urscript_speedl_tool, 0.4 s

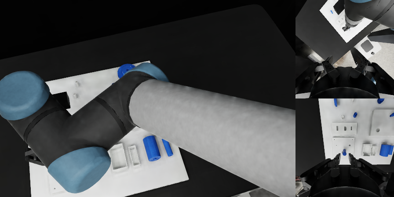R -181 660 226, 1 100 0, 97 0 25, 30. L -285 433 96, -2 100 0, 90 2 -44, 85. Camera 757, 1 86 51, 100 -1 0

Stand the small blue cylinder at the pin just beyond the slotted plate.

speedl(in_tool([0.077, 0.012, 0.015, 0.00, 0.00, 0.00]), a=5) # right
rq_move(165) # right
speedl(in_tool([0.000, 0.000, 0.000, 0.00, 0.00, 0.00]), a=5) # left
rq_move(0) # left
